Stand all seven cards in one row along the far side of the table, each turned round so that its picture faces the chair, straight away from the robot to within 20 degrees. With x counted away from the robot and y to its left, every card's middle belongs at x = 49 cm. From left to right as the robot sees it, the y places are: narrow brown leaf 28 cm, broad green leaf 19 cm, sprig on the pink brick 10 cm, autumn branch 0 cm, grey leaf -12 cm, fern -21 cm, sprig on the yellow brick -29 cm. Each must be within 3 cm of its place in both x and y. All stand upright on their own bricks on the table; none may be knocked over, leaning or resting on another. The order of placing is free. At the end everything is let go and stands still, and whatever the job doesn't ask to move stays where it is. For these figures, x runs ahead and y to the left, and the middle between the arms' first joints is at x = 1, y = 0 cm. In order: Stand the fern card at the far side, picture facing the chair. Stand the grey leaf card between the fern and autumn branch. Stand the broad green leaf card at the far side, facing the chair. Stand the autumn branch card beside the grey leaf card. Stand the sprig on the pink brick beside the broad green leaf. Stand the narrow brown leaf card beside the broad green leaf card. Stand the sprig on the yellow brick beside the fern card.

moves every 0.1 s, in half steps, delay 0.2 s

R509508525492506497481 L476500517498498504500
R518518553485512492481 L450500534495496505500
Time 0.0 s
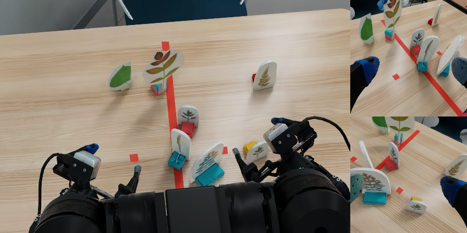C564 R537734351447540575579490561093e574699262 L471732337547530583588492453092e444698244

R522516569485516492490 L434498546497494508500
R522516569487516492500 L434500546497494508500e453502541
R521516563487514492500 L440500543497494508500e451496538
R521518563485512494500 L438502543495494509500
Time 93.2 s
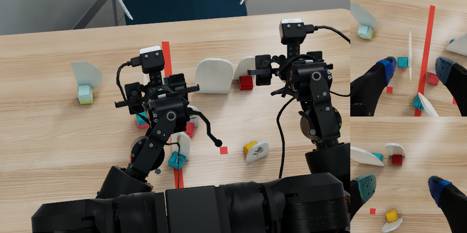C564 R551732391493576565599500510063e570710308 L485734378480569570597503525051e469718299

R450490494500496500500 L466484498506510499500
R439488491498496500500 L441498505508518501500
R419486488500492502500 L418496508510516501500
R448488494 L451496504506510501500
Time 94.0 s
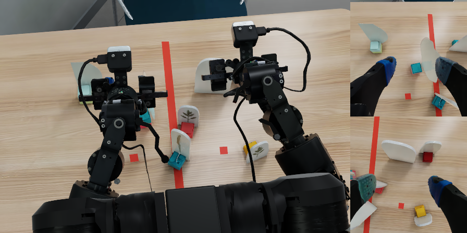C564 R528729386489578562599502515063e561712313 L471728377495564577600501506051e457719292

R449488492500494502500 L447508502504510502500
R441490491 L445510505508518499500
R421488488500494502500 L416514508508516501500
R451494492 L449512504502510500500
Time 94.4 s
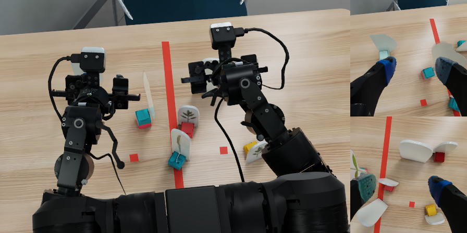C564 R517728384487578561598502518063e557712317 L460728379505558581600501493051e448717288

R455496492498496500500 L447510504504510500500
R443498489e449502506 L445508507508518497500
R427496485498494500500e441502505 L420512508506514499500
R447498488 L447510506504510498500
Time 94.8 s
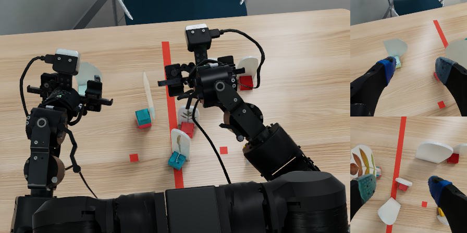C564 R506727382486579560598502521063e550712319 L449730380515554583598501482051e441714285

R463500493498498500500 L457504507506508499500
R466502494 L463500508506510497500
R463504491498498500500 L459500507504508498500
R471504492 L467498506504506498500
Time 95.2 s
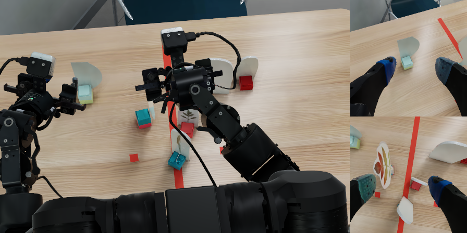C564 R495727380484580558597502523063e542712320 L439732381522551583596501473051e435711285

R478500495500498498500 L475498505504504497500e473478505
R482500496 L479496506504504497500e471476503
R484500498 L481500504
R484500498 L485500504502504500500
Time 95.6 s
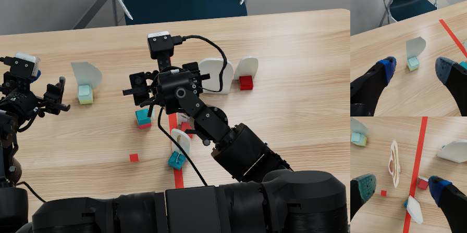C564 R490728378484581557597502525063e538712320 L433733382527548583595501469051e431708287

R482498500500500500500 L485498504
R482498500 L484500502502504498500e477478505
R490496501 L490500503e476476501
R496496502 L494500499
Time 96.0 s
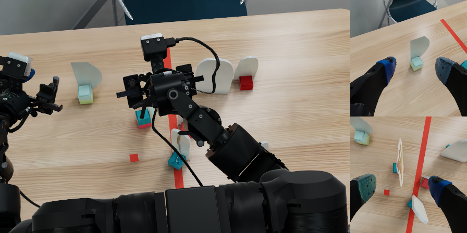C564 R487729377484581556597502525063e536712320 L430733383529547583594500467051e429706288

R500496502 L502496502
R498496502 L502496502
R498498502 L500496502
R498496502 L500496502
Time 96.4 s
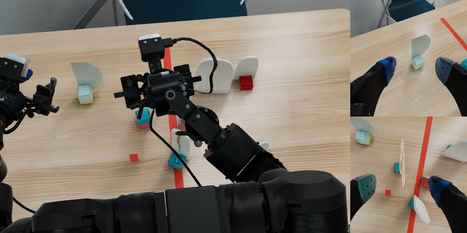C564 R486729377484581556597502525063e535711320 L429734383530548583594500465051e426703288

L500496502
hold
hold
hold
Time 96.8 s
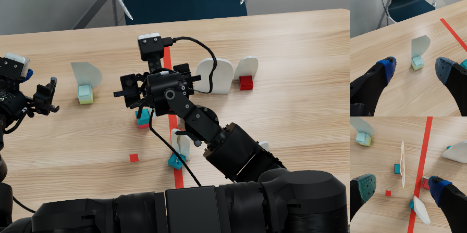C564 R486728377484581557597502525063e535711321 L429733383530547583594500465051e426703288

hold
R490524513498498500500
R481546524
R485560524
R494554519
R499540512
R499534508
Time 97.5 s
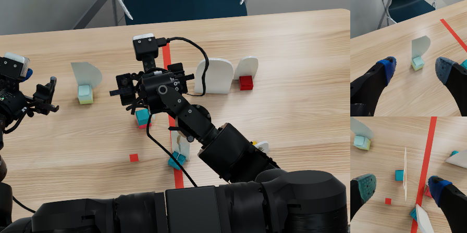C564 R483735382484580558597501525063e533711320 L429733383530547583594500466051e426703288

R495532507
R498524502
R498514498498498500482e509498507
R498510498498498500482e511498507
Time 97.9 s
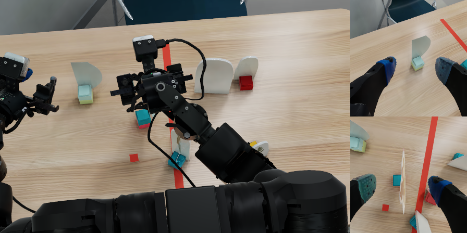C564 R483741385484580558597501525063e531711320 L429733383530547583594500466051e426703288

R504508502500500498460
R505500505502500500460
R504500502500500500468
R504502500498500500488
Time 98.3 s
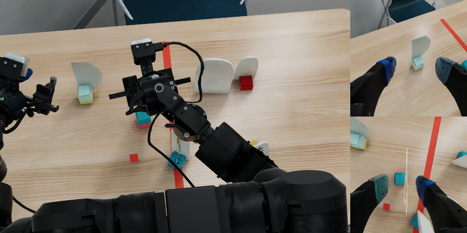C564 R482743384483581556596502526022e532711320 L429733383530547583594500466051e426703288

hold
hold
hold
R502482502500498500500
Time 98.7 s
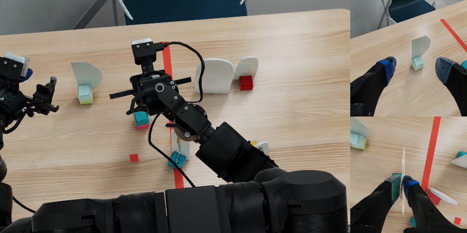C564 R482743384483581556596502526001e532710321 L429733383530547583594500466051e426703288

R500462502500496498500
R498468504
R496484503
hold
hold
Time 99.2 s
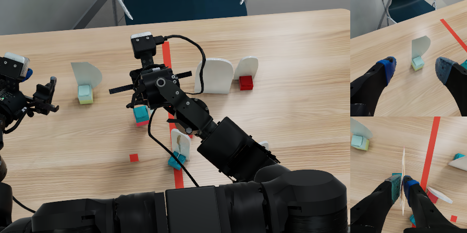C564 R482738384483581556596502528001e533709323 L429733383530547583594500466051e426703288

R499488506502484496500
R499476512505470493500
R500476518507466493500
R496488516507464493500
R500496514505464493500e535480528
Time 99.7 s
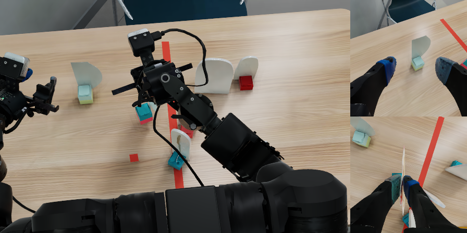C564 R482736386478581554591497541001e535708325 L429733383530547583594500466051e426703288

R504496515505464493500e537476531
R508492519509466491500
R502492516509466493500
R496496516509464495500
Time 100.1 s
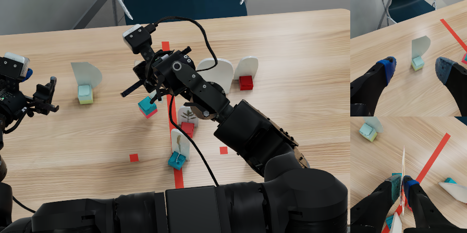C564 R482735388468580550577491563001e541705329 L429733383530547583594500466051e426703288

R498498518509464495500
R496500516509466495500
R494500515509466495500
R498502514508466497500
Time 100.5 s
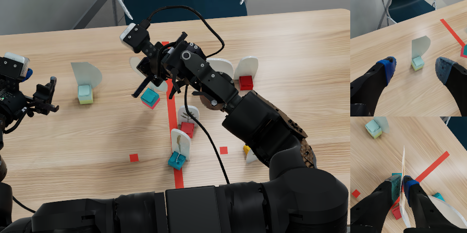C564 R481734391458578546557483580001e544702332 L429733383530547583594500466051e426703288

R506502517508466497500
R522504517509466495500e526470519
R532502516509466495500e532466520
R546512518509468493500
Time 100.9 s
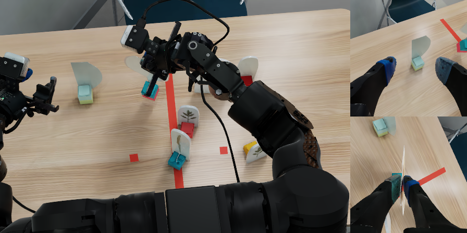C564 R481734393449577539534476591001e546698335 L429733383530547583594500466051e426703288

R550524516509470493500
R537530511505482495500
R521528507502494496500
R506518503e505484509
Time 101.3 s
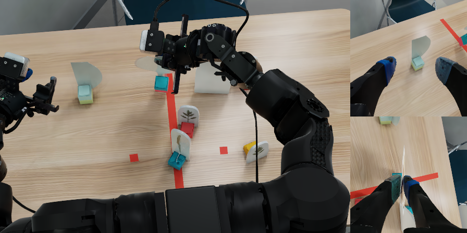C564 R489737396443576531512470595001e551693338 L429733383530547583594500466051e426703288

R500512498e503484508
R504506502
R507504507
R502502514508500501518
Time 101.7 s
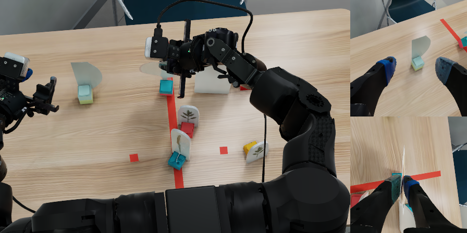C564 R490741395444577530508469595001e552692338 L429733383530547583594500466051e426703288

R501500524514500500518
R502500531518502498530
R501498528520500498520
R498498518514500500510
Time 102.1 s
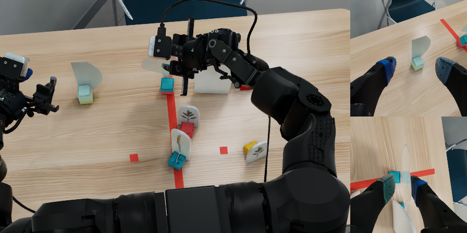C564 R491742399444575536509463592021e552691339 L429733383530547583594500466051e426703288

R500498516510500499521
R498498516510500499520
R498498516512500499511
R498498514510500501500
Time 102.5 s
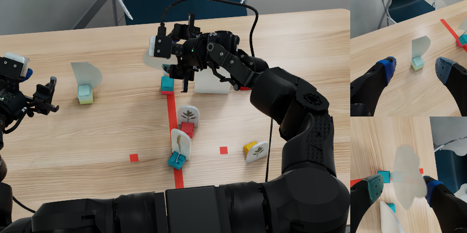C564 R492742403445572543509454588050e552691339 L429733383530547583594500466051e426703288

R500500514510500499520
R500500516512500499520
R497500510506500501511
hold
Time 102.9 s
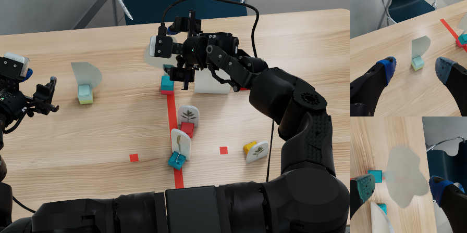C564 R492742406445568548508447584070e551691339 L429733383530547583594500466051e426703288

Re497510496
R496498500e497510496
R496500498
R499508494
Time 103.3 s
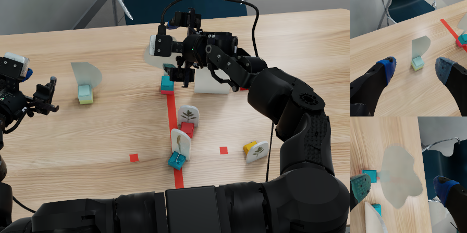C564 R492740408445567550508444583076e550692339 L429733383530547583594500466051e426703288

R500502498
hold
hold
hold
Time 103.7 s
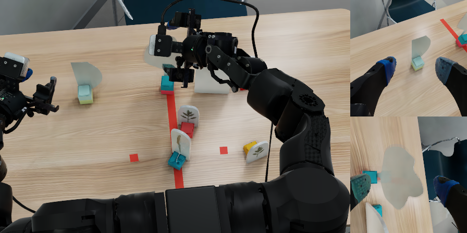C564 R492741407445567550509445583076e550692339 L429733383530547583594500466051e426703288

hold
R500464500
R500428500
R500418496500508502500
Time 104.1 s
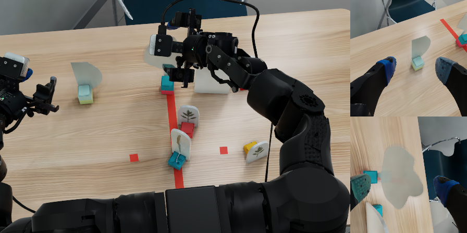C564 R492741407446568550508446584076e551692338 L429733383530547583594500466051e426703288

R509426493500520500500
R509468477496528500500
R512500469492534499500
R515526461488534499500
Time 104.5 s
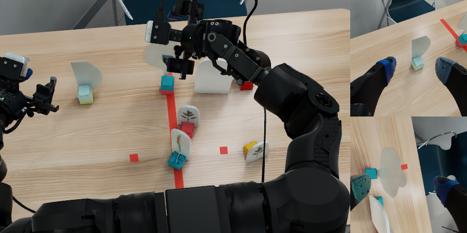C564 R493728405452570554516447583076e555691338 L429733383530547583594500466051e426703288

R514526463488536501500
R516524466488538503500
R514526465488536503500
R508526465488536503500
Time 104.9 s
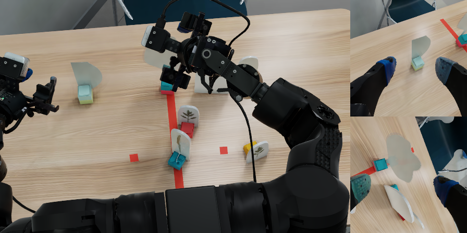C564 R497732399469575559537453580076e556696335 L429733383530547583594500466051e426703288

R508526467487536505500
R508526467489536505500
R512526469489536505500
R510526471487536506500
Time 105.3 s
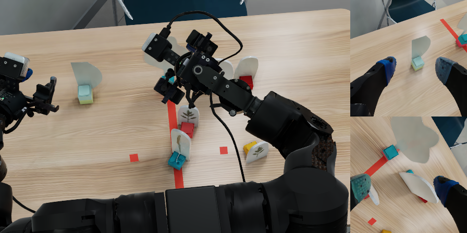C564 R500738392483579558558460571076e554701332 L429733383530547583594500466051e426703288

R511524473487538506500
R509524475487536506500
R509524475485536506500
R513524479485538506500
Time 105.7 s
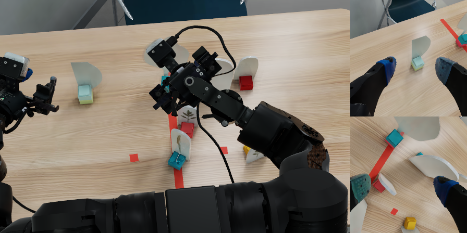C564 R502742386495584554576469556076e551704329 L429733383530547583594500466051e426703288

R512522481485536508500
R512522483485536508500
R512522485485536508500
R510520487485536510500
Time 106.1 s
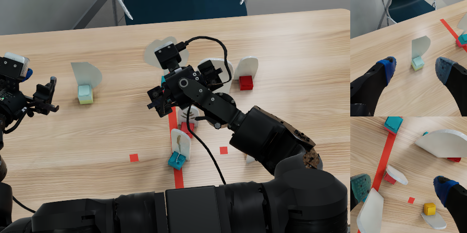C564 R504747382503589545590478538076e547706328 L429733383530547583594500466051e426703288

R509518489485532510500
R505512493489522507500
R503512492489522509500
R503514492486528512500
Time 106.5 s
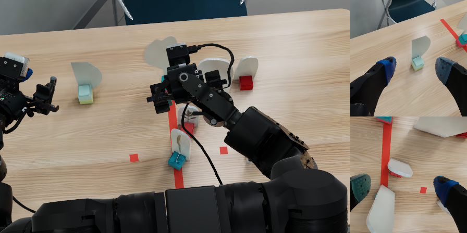C564 R505750380506593535597487518076e545707327 L429733383530547583594500466051e426703288

R505512495489522509500
R501512494487522510500
R497514494484530514500e477506491
R500508498491522509500e483506492
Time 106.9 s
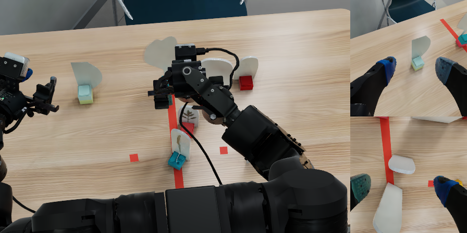C564 R506752379504596527600494504076e543707327 L429733383530547583594500466051e426703288

R500504496496508503500
R502502496
hold
hold
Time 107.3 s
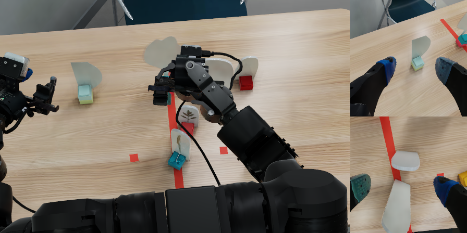C564 R505753378501598521600500493076e540708326 L429733383530547583594500466051e426703288

hold
R502524502
R502546504500504500500
R502556498
R500550500
R500530502
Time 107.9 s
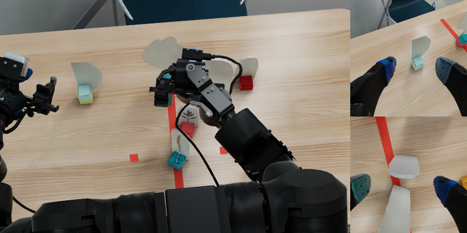C564 R506759379502598522600500491076e539709325 L429733383530547583594500466051e426703288

R498522500
R498522504
R498518502500500502483
R498508500500500500483
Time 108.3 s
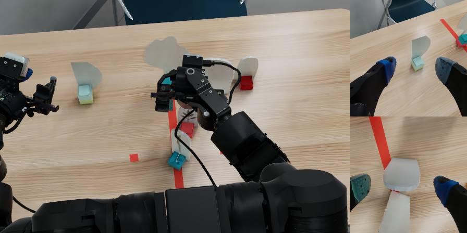C564 R506765380502598521600499491076e536709324 L429733383530547583594500466051e426703288

R496502502500500500460
R496502500500500500460
R498500502500500502460
R498500502500498502460
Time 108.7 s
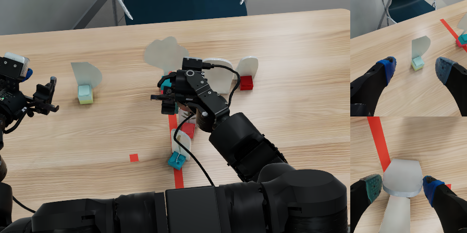C564 R506767380502598521600499491049e535709324 L429733383530547583594500466051e426703288

R500498502500498500460
R494480501500496500490
R490462499500492502490
R490468503502494502490
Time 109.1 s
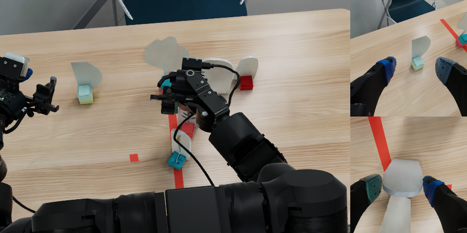C564 R505767379502598520600500491049e535709324 L429733383530547583594500466051e426703288

R501484510
R501496506
R502496504
R502496504
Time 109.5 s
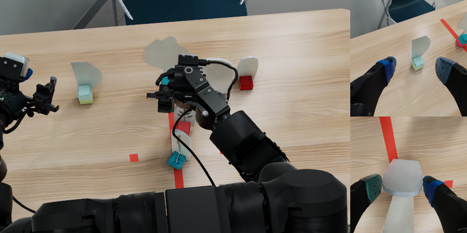C564 R504763379500598520600502495049e536709324 L429733383530547583594500466051e426703288

R502496504
R502496502
hold
hold
hold
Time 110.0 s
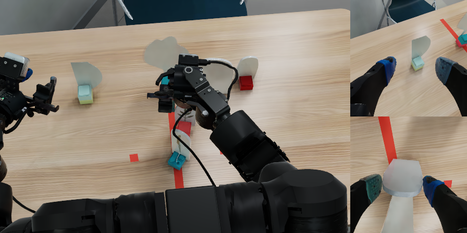C564 R504763379500598520600501494049e536709325 L429733383530547583594500466051e426703288

hold
R480488500502484502490
R458474495502468504490
R448476494502460504490
R449486492501460506490
R450496484499460506490
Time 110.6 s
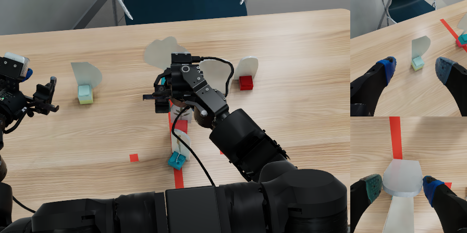C564 R500760379497598521600501508049e536708325 L429733383530547583594500466051e426703288

R454498484500460504490
R458496481500460504490e502488514
R460496479500460504490e508486517
R472496479502460500490
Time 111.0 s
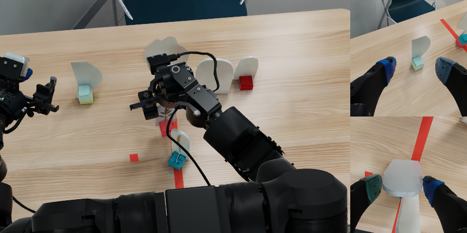C564 R491759376488598518593505536049e535707326 L429733383530547583594500466051e426703288

R477494477502460500490
R475494471500460502490
R480496467500460500490
R484498466500460500490e515490512
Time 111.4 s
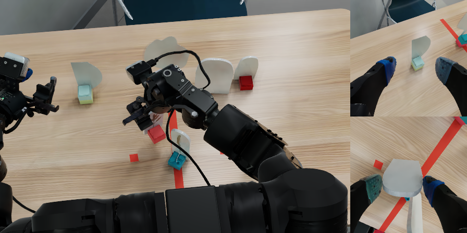C564 R484757371482597515579505561049e536705328 L429733383530547583594500466051e426703288

R482500464498460500490e516488514
R487498470502460498490
R486498468502460500490
R488502462500460502490
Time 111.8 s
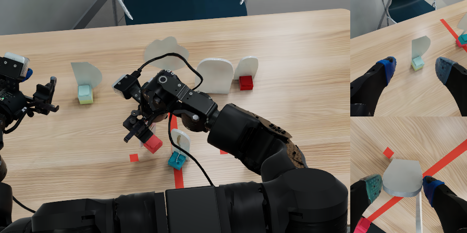C564 R481757364480597510559504581049e538704330 L429733383530547583594500466051e426703288

R488504462498460500490
R490506463498460500490e507490509
R493506461500460500490e507492509
R498502468502460498490
